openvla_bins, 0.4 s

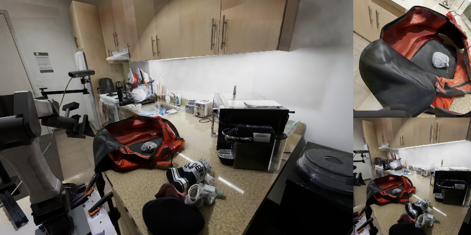R -464 100 743, 43 27 86, 90 -17 -40, 74. Camera 689, -4 -94 -35

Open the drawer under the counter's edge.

74 176 179 118 130 79 255
